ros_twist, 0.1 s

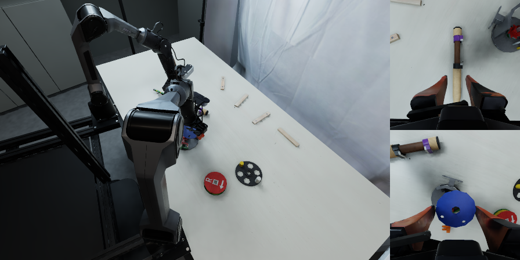R 252 -28 97, 14 4 -99, 27 -96 0, 86. L 335 200 75, 17 -30 -94, -89 -45 -1, 38. Camera 14 -423 688, 33 51 -79, 84 -54 1

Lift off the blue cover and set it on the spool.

right_twist: {linear: {x: 0.015, y: -0.104, z: 0.012}, angular: {x: -0.02, y: 0.05, z: 0.13}}
right_gripper: {position: 0.045}
left_twist: {linear: {x: -0.015, y: -0.062, z: 0.065}, angular: {x: 0.01, y: 0.02, z: 0.02}}
left_gripper: {position: 0.039}
